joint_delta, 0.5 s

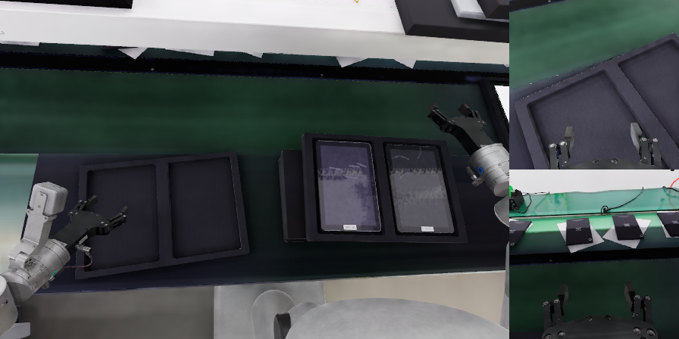R joints -15 28 14 -131 40 46 -13, 471 -321 265, 94 0 -33, 0 -100 -1, 71. L joints 15 114 60 -104 -94 -39 -20, 296 460 116, 71 -32 -62, -36 -93 8, 71. Camera 157 198 753, 33 -12 -94, -5 -99 11

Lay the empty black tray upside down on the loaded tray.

L461480542506442552581500
